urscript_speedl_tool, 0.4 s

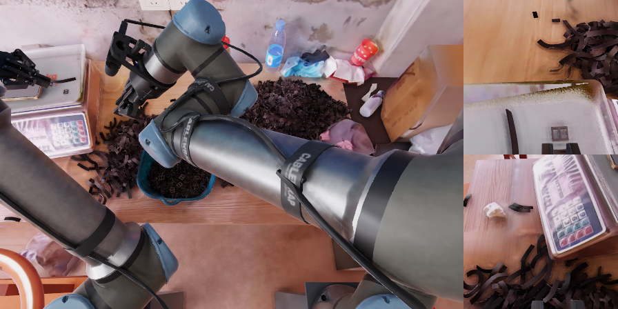R -254 509 371, -70 71 -1, 0 1 100, 21. L -535 599 525, 70 71 5, 7 0 -100, 12. Camera 750, 1 90 44, 100 -1 0

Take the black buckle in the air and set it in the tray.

speedl(in_tool([0.000, 0.000, 0.000, 0.00, 0.00, 0.00]), a=5) # right
rq_move(192) # right
speedl(in_tool([-0.007, 0.001, 0.011, 0.00, 0.00, 0.00]), a=5) # left
rq_move(255) # left
